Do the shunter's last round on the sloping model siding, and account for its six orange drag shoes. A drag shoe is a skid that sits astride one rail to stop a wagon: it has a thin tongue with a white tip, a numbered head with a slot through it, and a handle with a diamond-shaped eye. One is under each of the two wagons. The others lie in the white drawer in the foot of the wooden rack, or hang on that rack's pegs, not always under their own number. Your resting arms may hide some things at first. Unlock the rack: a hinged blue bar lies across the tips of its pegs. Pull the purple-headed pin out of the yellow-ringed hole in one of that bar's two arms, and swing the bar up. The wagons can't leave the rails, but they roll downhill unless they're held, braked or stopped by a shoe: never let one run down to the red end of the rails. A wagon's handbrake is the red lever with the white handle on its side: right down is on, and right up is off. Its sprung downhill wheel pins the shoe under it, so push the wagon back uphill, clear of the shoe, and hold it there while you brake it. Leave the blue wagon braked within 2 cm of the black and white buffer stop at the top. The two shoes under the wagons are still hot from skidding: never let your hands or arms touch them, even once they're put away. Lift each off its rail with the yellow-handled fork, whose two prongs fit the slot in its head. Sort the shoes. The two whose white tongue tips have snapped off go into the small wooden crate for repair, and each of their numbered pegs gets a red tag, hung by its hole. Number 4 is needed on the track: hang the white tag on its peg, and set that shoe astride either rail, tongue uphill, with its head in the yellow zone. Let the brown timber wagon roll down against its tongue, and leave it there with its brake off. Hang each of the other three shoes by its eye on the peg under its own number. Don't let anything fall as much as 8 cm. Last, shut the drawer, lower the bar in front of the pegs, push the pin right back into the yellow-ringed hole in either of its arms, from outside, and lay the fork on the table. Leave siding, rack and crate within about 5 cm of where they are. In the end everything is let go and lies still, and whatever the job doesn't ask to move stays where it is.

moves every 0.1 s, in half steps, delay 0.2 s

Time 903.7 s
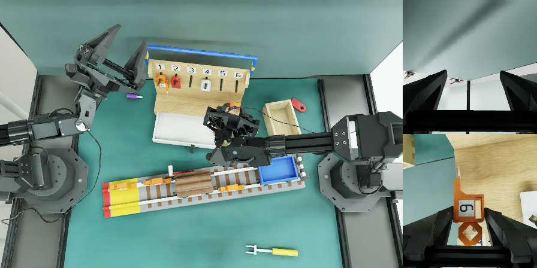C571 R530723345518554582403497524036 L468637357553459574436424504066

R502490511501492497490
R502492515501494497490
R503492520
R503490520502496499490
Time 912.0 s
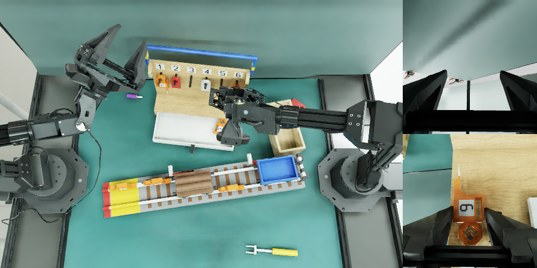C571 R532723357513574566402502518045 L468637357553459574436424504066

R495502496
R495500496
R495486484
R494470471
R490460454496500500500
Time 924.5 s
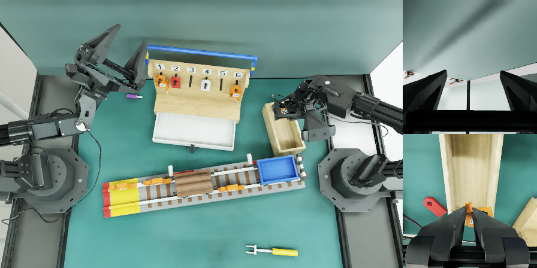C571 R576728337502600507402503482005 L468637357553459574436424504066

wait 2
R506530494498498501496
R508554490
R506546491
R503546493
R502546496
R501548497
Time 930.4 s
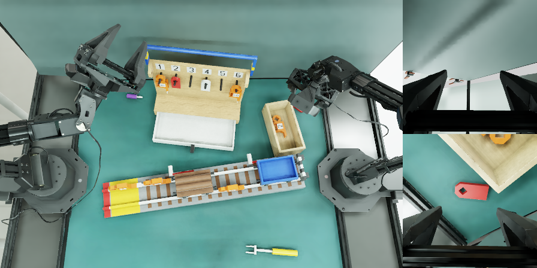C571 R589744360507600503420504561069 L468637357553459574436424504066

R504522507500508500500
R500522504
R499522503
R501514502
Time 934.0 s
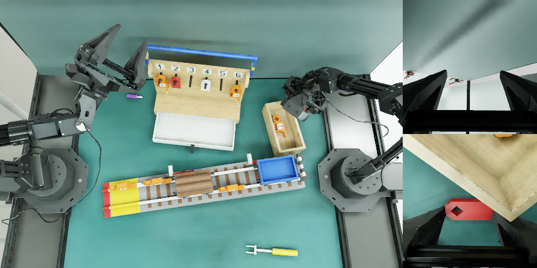C571 R590759362507600502425503566057 L468637357553459574436424504066

R499444494502498499490
R498436497
R494434487506494499490
R490434476508492497490
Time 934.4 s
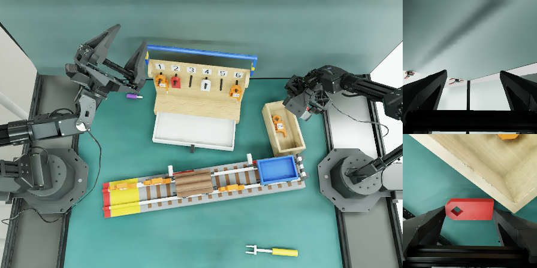C571 R591752359508600500425506566057 L468637357553459574436424504066

R487436468508488495490
R490440461506488494490
R492442458505488492490
R494442459505488492490
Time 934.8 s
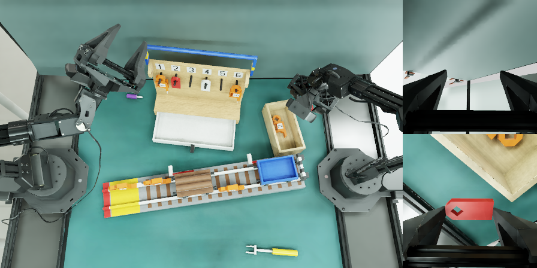C571 R590743355511599504422506562057 L468637357553459574436424504066

R492444458505488492490
R492444458505488492490
R488424444506484487490
R486406429507478484490
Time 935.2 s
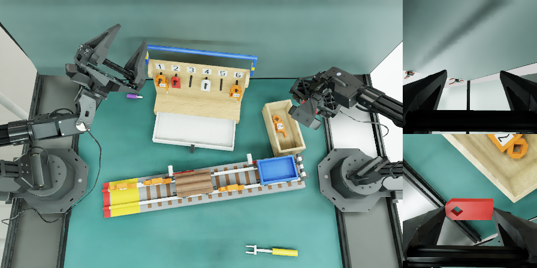C571 R590734347516599507419509558057 L468637357553459574436424504066

R476390423510472482490
R474388424511470479490
R467392431513466475490
R464398435512464474490
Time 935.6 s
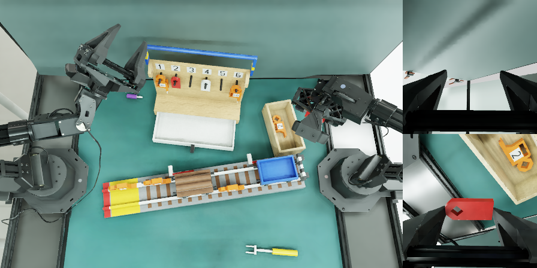C571 R589719333526596513414517547057 L468637357553459574436424504066

R458414448513464475490
R455426457514464473490
R450444472514466473490
R445454480514466473490
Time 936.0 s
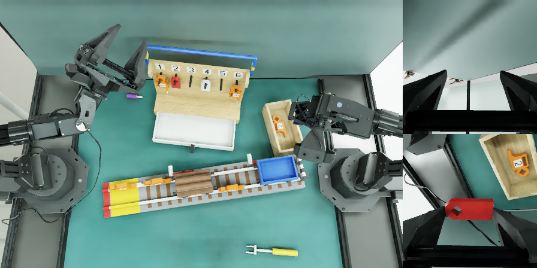C571 R584705323538589526409529530057 L468637357553459574436424504066

R444470493512466474490
R441478499511464472490
R437488509511464472490
R436496514514464473490
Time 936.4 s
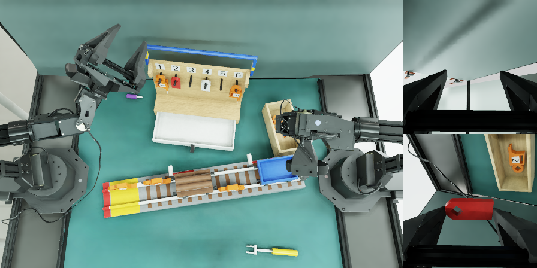C571 R577700321546579540411544515057 L468637357553459574436424504066

R434506520514464473490
R433510525514462473490
R429516530512462474490
R428518533512464474490
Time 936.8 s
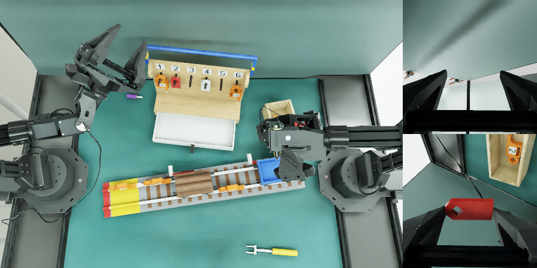C571 R567702325549565557421561499057 L468637357553459574436424504066

R428522535512464474490
R427524538512462474490
R425524539512462474490
R425524539513462475490
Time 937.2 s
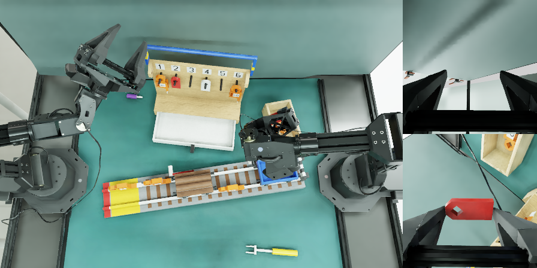C571 R558707331547555569432573489057 L468637357553459574436424504066

R425522539515462474490
R425520535514462473490
R426516532514462473490
R424514533512462474490
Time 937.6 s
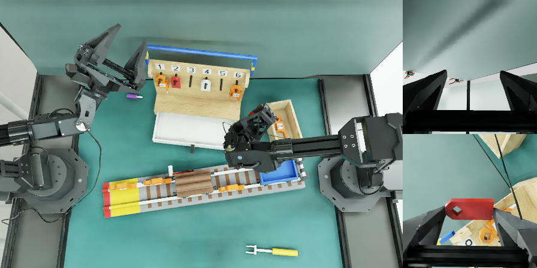C571 R546714340539540583452586481057 L468637357553459574436424504066

R425508528513462475490
R426504525513462475490
R426498518515462474490
R430490513513464475490
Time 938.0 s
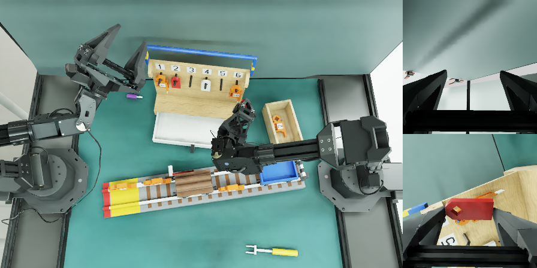C571 R537718345528531591470593478057 L468637357553459574436424504066

R448486504509474485490
R452480499509476488490
R453476496509476485490
R454474494509474485490
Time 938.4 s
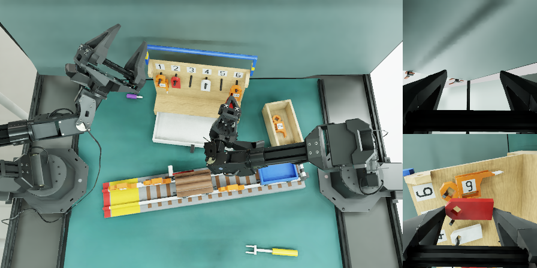C571 R529719348517523596485597479057 L468637357553459574436424504066

R462476493508480490490
R474478500507486496490
R481480507503492498490
R487482513503492498490
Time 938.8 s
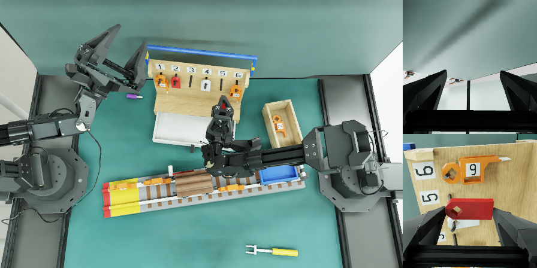C571 R525718349509519598495598481057 L468637357553459574436424504066

R487480517504494500490
R491480520504494500490
R493482519503496498490
R494482513
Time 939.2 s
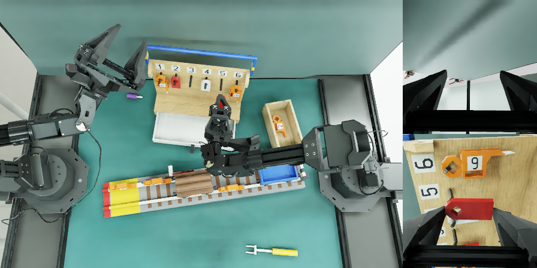C571 R523718351507519598496598481057 L468637357553459574436424504066

R494480506
R495482503
R495482503
R495482503
